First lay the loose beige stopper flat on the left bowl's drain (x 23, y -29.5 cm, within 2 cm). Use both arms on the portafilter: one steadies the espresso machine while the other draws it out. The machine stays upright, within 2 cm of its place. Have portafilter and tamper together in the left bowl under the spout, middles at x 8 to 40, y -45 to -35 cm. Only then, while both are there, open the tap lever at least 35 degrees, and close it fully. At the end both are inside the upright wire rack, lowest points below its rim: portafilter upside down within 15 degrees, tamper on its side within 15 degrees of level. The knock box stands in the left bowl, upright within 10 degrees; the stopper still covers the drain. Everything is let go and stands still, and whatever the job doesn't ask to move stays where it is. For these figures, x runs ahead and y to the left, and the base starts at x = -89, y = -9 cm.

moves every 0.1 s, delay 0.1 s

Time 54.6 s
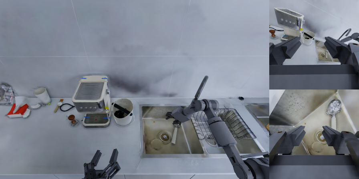C543 R562710386477592533580537453048e602639285 L472637304516527595594467493064e386630205 E500543

R362463437479507540500e448497482
R352438429475507545500e442494477
R416458458485503526500e466495486
R428448461485502525500e468493486
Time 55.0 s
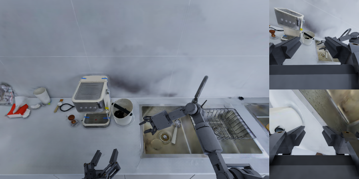C543 R509693361433573512548555432048e582638277 L472637304516527595594467493064e386630205 E500543

R409419448477503535500e456488480
R421418451479501532500e459487481
R457448472488500519500e476491487
R485480490496500507500e491496495
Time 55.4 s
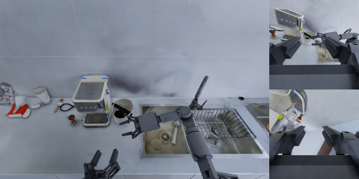C543 R478664342409541498524549416048e568634271 L472637304516527595594467493064e386630205 E500543

R498497499
hold
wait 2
L497505502500500501500e498501501
L489519507497501504500e490501503
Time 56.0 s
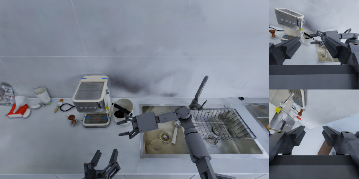C543 R476661341407538497522548415048e566633269 L472637304516527595594467493064e385630205 E500543

L476537514494502508500e479502506
L463550520492502512500e470502509
L452556524490503513500e463500512
L442556528489503513500e455498514
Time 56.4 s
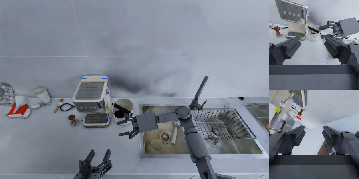C543 R476661341407538497522548415048e566633269 L462651309514536592597478493064e378630207 E500543

L434551532490503513500e452495517
L430541536491504511500e450491518
L430528538493504510500e450488520
L434514539495504508500e453486521
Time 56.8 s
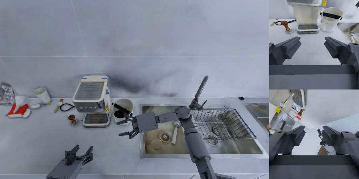C543 R476661341407538497522548415048e566633269 L430675325510554584599497489064e355627215 E500543

L441501539496504506500e456483520
L449491537498504504500e461482519
L459484533500504502500e466482516
L469481527501504502500e473484514
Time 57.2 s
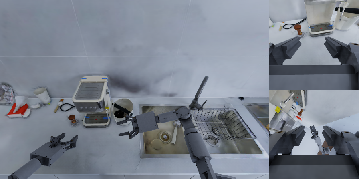C543 R476662341407538497522548415048e566633269 L406674341511558580598505483064e337621223 E500543

L480483520501503501500e480488511
L489489512e489493506
L497496505e496497502
hold
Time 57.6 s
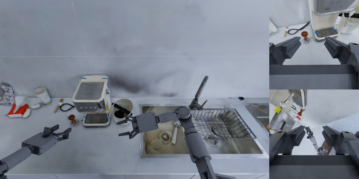C543 R476662341407538497522548415048e566633269 L398668348513558581598507480064e330616227 E500543

hold
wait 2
L497501502e500500500
L490504509499499502500e502504504
L483509517498497504500e506510511
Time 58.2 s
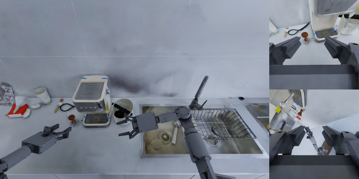C543 R476662341407538497522548415048e566633269 L398668350513558581598507480064e330617228 E500543

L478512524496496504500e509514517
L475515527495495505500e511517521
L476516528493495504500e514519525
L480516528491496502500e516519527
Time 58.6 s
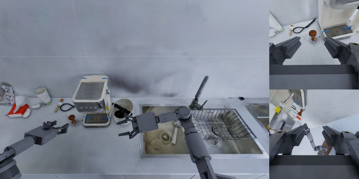C543 R476662341407538497522548415048e566633269 L387674359503564577598514484064e334622235 E500543

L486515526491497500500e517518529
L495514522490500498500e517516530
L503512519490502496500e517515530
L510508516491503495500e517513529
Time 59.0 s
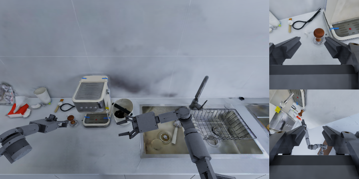C543 R476662341407538497522548415048e566633269 L382681369502575566598512484064e341630247 E500543

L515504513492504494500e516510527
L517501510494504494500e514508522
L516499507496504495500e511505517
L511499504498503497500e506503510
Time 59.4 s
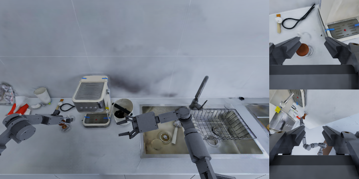C543 R476662341407538497522548415048e566633269 L388683374512581557597502477064e346633257 E500543

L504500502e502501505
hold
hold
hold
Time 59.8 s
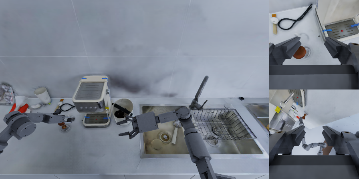C543 R476662341407538497522548415048e567633269 L389683375514582556597500475064e347634258 E500543

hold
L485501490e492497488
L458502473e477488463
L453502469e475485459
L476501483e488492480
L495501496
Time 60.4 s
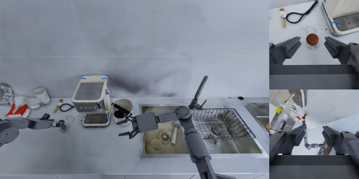C543 R476662341407537497522548415048e566633269 L375684366513582556597501476064e340630247 E500543

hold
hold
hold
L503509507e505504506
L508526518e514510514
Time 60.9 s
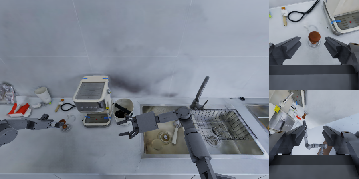C543 R476662341407537497522548415048e566633269 L375684366514582556597500476064e341630247 E500543

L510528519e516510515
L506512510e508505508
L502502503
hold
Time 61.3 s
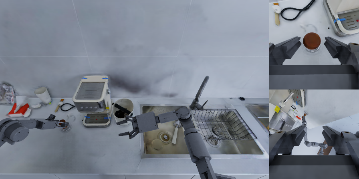C543 R476662341407537497522548415048e566633269 L378693371514582556597500476064e345633250 E500543

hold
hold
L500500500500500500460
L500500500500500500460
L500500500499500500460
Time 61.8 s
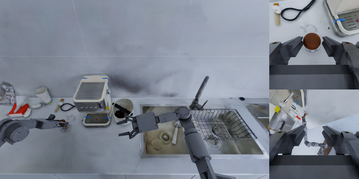C543 R476662341407537497522548415048e566633269 L378692371514582556597500476047e345633250 E500543

L500500500500500500461
L500500500500500500461
L499500500500500500461
hold
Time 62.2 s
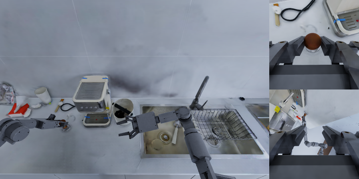C543 R476662341407537497522548415048e566633269 L378692372514582556597500475041e345633250 E500543

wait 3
L501500499500499500490e501501499
L502500495500496500490e503502495
L503498492502494501490e505502489
L506495489504492502490e507503483
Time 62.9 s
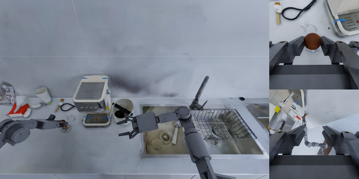C543 R476662341407537497522548415048e566633269 L378692370511582557598501480041e346633249 E500543

L508490486505490501490e509503480
L510484486506489499490e511503477
L511479486508488498490e512502476
L512475487509488497490e511501476
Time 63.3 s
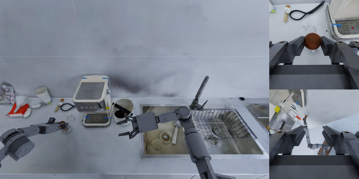C543 R476662341407537497522548415048e566633269 L382686365502576564600501497041e350634240 E500543

L511473488509489496490e510500478
L510474491509491495490e509500480
L507479493507493496490e507499485
L504487495504496498490e504500492
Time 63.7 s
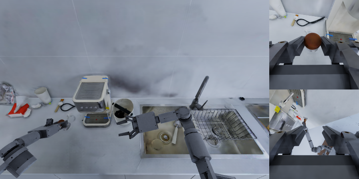C543 R476662341407537497522548415048e566633269 L386675361495567574599493512041e354634232 E500543

L502495498e502500497
hold
hold
hold
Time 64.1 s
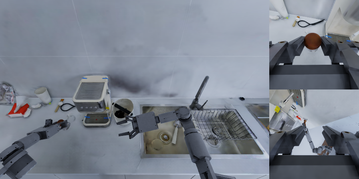C543 R476662341407537497522548415048e566633269 L387673360494566575599492514041e355634230 E500543

hold
L503502499e502501501
L514509495499499500490e509504500
L530517490499498499490e519507500
L546519487501497498490e527509498
L559515483502498499490e534510497
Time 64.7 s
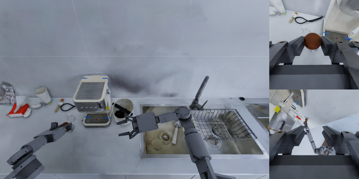C543 R476662341407537497522548415048e566633269 L397678356493566575598491517041e361636229 E500543

L572507481504499498490e539510497
L581495481508500496490e542508497
L587482481511501495490e543506497
L587471480512502494490e543504498
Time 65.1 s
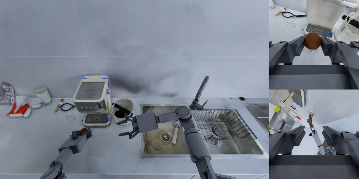C543 R476662341407537497522548415048e566633269 L429679348495560580597484518041e377640228 E500543

L582462480512503493490e539502498
L570461481512503493490e533500498
L552466484510503494490e524499498
L530478490506502497490e515499499
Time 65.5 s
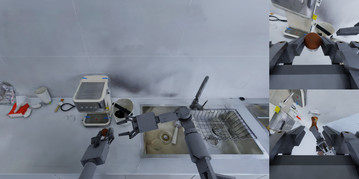C543 R476662341407537497522548415048e566633269 L462664340504545589595471510041e392640228 E500543

L511492497e507500500
hold
hold
hold
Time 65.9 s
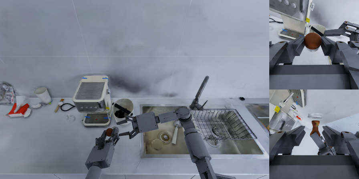C543 R476662341407537497522548415048e566633269 L467660339505541591595469508041e395640227 E500543

hold
R488505499e495498500
R465515495498500500500e486493498
R461516491e484492497
R481506495e486494496
R496501499e486496497
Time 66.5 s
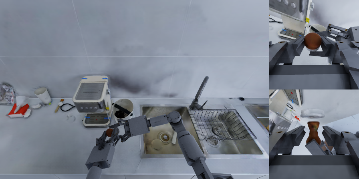C543 R465667338407537496522546414048e565633269 L467661339505541591595469508041e395640227 E500543

Re487496497
Re487496497
Re487496497
Re487496497
Re487496497
R500499500500500500460
R500499500499500500460
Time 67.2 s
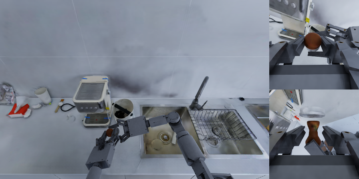C543 R464668338407537496522546414042e565633269 L467661339506541591595469508041e395640227 E500543

R501500500499500500463
R500500500500500500472
R500500500500500500472
R500499500500500500472
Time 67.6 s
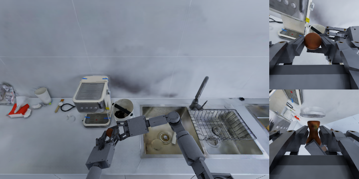C543 R464667338407537496522546414028e565633269 L467661339506541591595469508041e395640227 E500543

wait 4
L500500500500500500526
L500500500500500500526
L500500500500500500524
L500500500500500500508
hold
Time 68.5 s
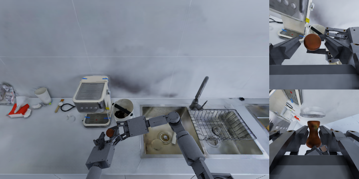C543 R464668338407538496522546414028e565633269 L467661339505541591595469508066e395640227 E500543

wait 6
L499492485e498496489
L494475453e491488466
L488464432e486480451
L488471445e488482460
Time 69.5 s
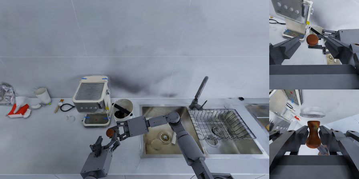C543 R464668338407538496522546414028e565633269 L466653326506540591595468508066e393638220 E500543

L494489477e495491482
L498499496
hold
hold
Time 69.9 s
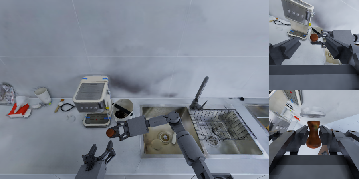C543 R464668338407538496522546414028e566633269 L463648316506541591595468508066e391634211 E500543

hold
R510505505503501498490e503501498
R536518519512502492490e509505496
R569533534521502484490e518509495
R599542542526501477490e525512494
R621543542527500472490e529512491
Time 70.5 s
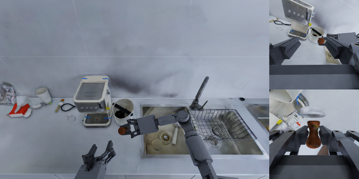C543 R480675347413549506527558423028e569635268 L463648316506541591595469508066e391634211 E500543

R631538535525500469490e530512489
R627528525520499470490e528510488
R605517514514499475490e523507491
R565508507508500484490e514504494
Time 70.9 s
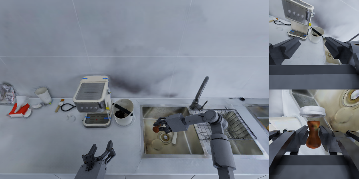C543 R540692364444577531560563450028e582640263 L463648316506541591595469508066e390634211 E500543

R524503501502500494490e505501498
R504500500
hold
hold
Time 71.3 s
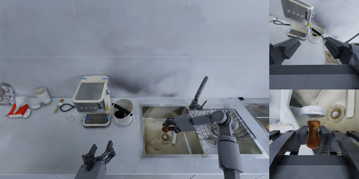C543 R551693364452581534565559453028e586641262 L463648316506541591595469508066e390634211 E500543

hold
R506516497500496494490e505501498
R525556486500487480490e517504494
R551593472500476466490e529507488
R572605461500469459490e536507485
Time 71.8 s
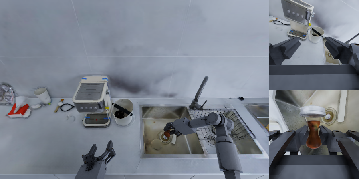C543 R558710361465589528583544465028e590642261 L463648316506541591595469508066e390634211 E500543

R576589461499469463490e534506485
R556554472498478475490e523503491
R523519490499492490490e509501497
R504503499
